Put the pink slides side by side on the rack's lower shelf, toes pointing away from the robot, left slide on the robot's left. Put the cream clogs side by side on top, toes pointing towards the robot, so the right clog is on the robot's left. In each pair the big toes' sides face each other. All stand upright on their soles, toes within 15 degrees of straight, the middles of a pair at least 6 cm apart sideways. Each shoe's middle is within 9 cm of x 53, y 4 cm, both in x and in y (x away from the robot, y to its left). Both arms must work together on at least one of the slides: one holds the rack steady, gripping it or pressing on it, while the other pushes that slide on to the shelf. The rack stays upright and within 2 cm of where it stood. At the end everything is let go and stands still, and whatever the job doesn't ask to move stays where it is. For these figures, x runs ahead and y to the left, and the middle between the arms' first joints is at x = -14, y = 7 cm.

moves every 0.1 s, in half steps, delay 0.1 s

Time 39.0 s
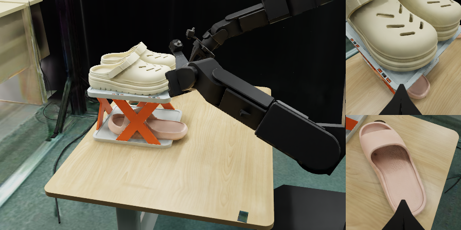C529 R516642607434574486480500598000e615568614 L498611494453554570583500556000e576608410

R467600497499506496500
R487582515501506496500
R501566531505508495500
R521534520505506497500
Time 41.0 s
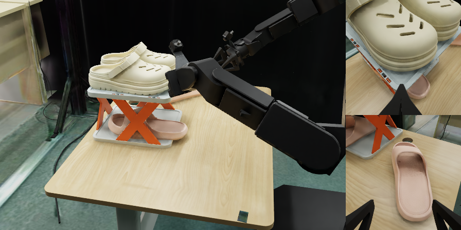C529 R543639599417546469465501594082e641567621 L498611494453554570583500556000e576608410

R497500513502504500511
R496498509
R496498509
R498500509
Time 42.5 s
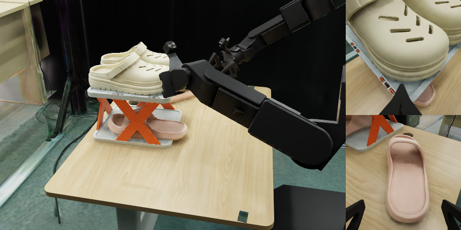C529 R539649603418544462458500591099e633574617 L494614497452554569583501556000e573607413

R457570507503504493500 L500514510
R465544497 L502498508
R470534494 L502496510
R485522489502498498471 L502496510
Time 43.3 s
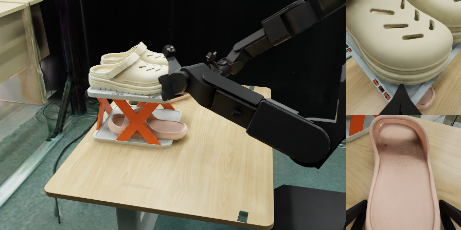C529 R528661603419545463459501591091e616583608 L493617499453554570583500556000e572607415

R514496497 L500512500
R522480499 L500524500
R525456503 L505536497
R524444507 L510542492
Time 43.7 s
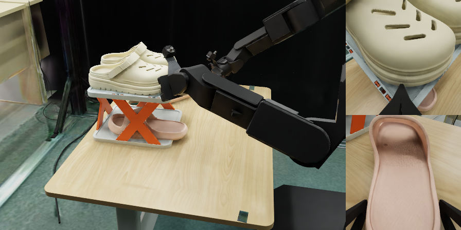C529 R530660603420548463458500591091e619581609 L493617499452553570583501556000e573607415

R507450503497498505490 L511532494
R498472490495498507490 L512532491497500495500
R495486487497498505490e510508498 L510524492497500495500
R495488487 L508520492
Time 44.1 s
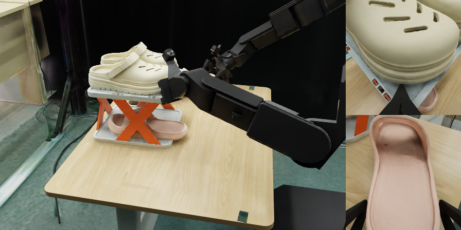C529 R533655606420548464458499591091e624578613 L493619499452553570583501556000e573608415

R493490487 L509518494
R497496484 L509518494
R497498486 L507516496
R498500492 L508516498
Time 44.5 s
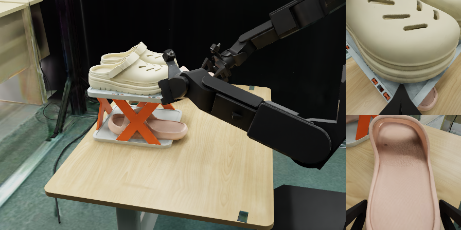C529 R532653605420547463458499591091e625578613 L493620499452553570583501556000e573608415

L508516498
L508516498
L507516496
L507516496
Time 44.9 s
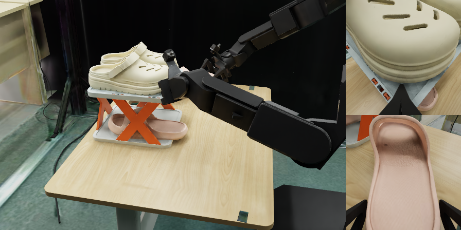C529 R532653604420546463458500591091e626579613 L493620499452553570583501556000e573608415

L507516496
L507516496
L507516496
R523500473500510500490 L507516496
R543500445500516500490 L507516496
R584498389494516499490 L507516496
R590488380496528501490 L507516496
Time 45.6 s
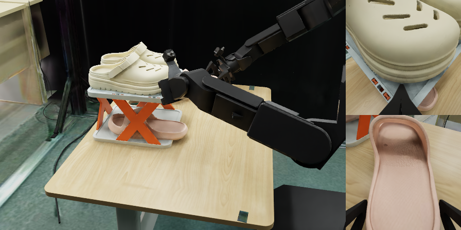C529 R537656599416547474469498595091e634581613 L493620499452553570583501556000e573608415

R590476351493528504490 L507516496
R584472334491528504490 L507516496
R576472334491530504490 L507516496
R573476326489530506490e559600413 L507516496
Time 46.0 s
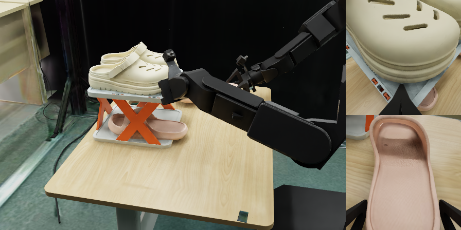C529 R555655579412548501498495600091e651588609 L493620499452553570583501556000e573608415

R573484328487526505490e553608394 L507516496
R575494338486528501490 L507516496
R548496346492520502490 L507516496
R523504335492514500490 L507516496
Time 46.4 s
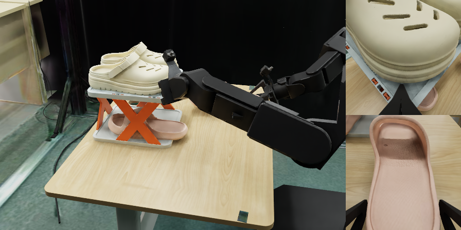C529 R570654550413546520521497598091e659608589 L493620499452553570583501556000e573608415

R490506359494508499490 L507516496
R465516389496504499490e455552395 L507516496
R431510456e442528441 L507516496
R413514496 L507516496
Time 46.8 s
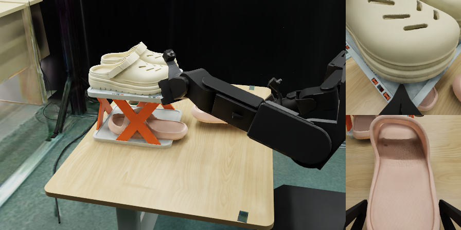C529 R568654524414547523527502596091e653621567 L493620499452553570583501556000e573608415

R392504522 L507516496
R388502531 L507516496
R395504525 L507516496
R400506522 L507516496
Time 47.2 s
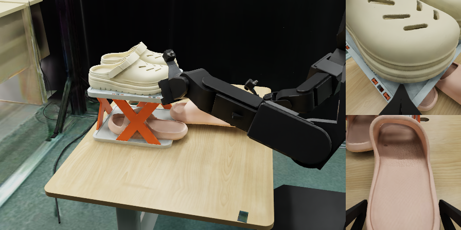C529 R548654526414546524527501596091e639622565 L493620499452553570583501556000e573608415

R405510525e437496485 L507516496
R403512525e438494481 L507516496
R409514526 L507516496
R413514525 L507516496
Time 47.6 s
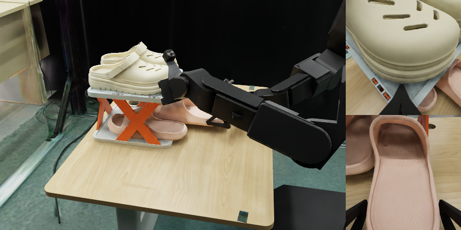C529 R530656530414546523527501596091e628621562 L493620499452553570583501556000e573608415

R433516521 L507516496
R452518517 L507516496
R479518509 L507516496
R493508508 L507516496
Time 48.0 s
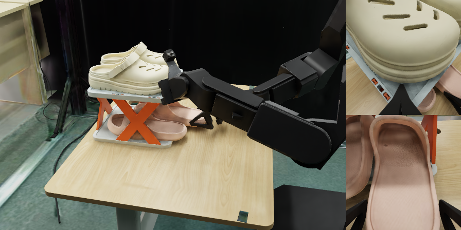C529 R518658532414545524527501596091e619620560 L493620499452553570583501556000e573608415

R497504505500502498514 L507516496
R497504505500502498510 L507516496
R497504503500502498509 L507516496
R498504500 L507516496
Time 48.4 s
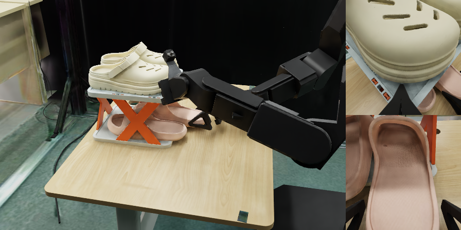C529 R518658533414545525528501596098e619619560 L493620499452553570583501556000e573608415

L507516496
L507516496
L507516496
R523502495502496500500 L508516498
R547502490500492500500 L507516496
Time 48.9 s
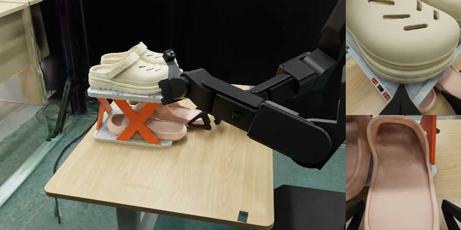C529 R518658533415546525529501596099e619620560 L493620499452553570583501556000e573608415

R572498482500488502500 L507514496
R594502488502488502500 L507516496
R585500487502488502460 L508516498
R571492487501488504460 L507516496
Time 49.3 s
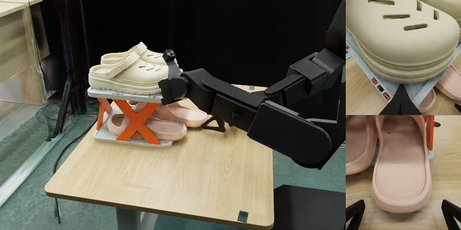C529 R530660530414546520523501597092e628621563 L493620499452553570583501556000e573608415

R537488492501492504460e541504509 L507516496
R518492498501496504460e523502503 L507516496
R505496505500502502468 L507516496
R503494505500502502484 L507516496
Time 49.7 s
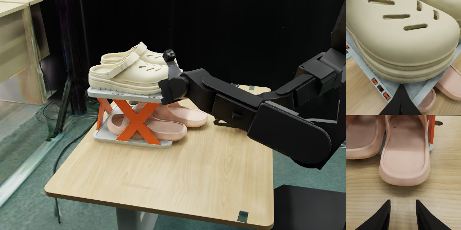C529 R536659529412544517519500598025e634621565 L493620499452553570583501556000e573608415

R502496502 L507516496
R502496502 L507516496
R502496502 L507516496
R504498501 L507516496
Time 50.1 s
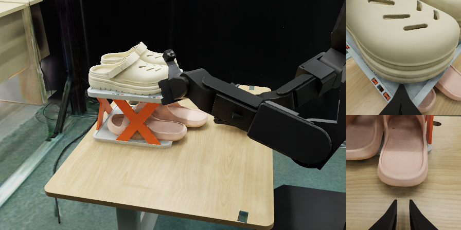C529 R536659529412544517519500598015e634621565 L493620499452553570583501556000e573608415

R504500501 L507516496
L507516496
L507516496
L507516496
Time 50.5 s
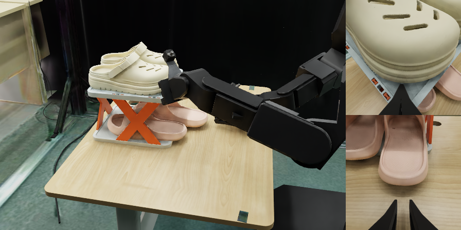C529 R537659529412544517519500598015e634621565 L493620499452553570583501556000e573608415

L507516496
L507516496
R481500506 L507516496
R462500512 L507516496
R445502518 L507516496
R429500524 L507516496
R429502513 L507516496
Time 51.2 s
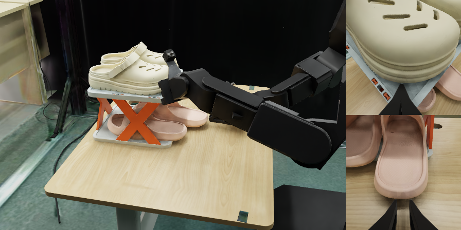C529 R531658531412544516519501598015e631621565 L493620499452553570583501556000e573608415

R433506511 L507516496
R443508510 L507514496
R451508511 L507516496
R473508508 L507516496
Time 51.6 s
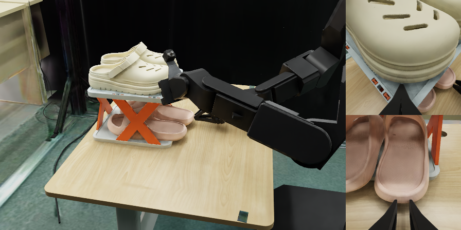C529 R519658532411543517519501598015e622619564 L493620499452553570583501556000e573608415

R487508505 L507516496
R497508503 L505516497
R497508503 L507516496
R497508503 L507516496
R497508503 L507516496
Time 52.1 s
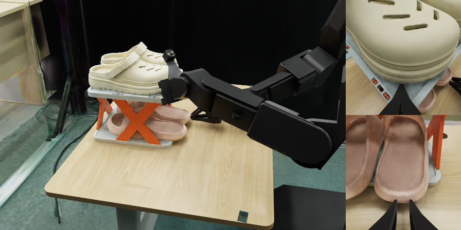C529 R517658533411543517519500598015e620619564 L493620499452553570583500556000e573608415

R496506501 L507516496
L507516496
L507516496
R498496498 L507516496
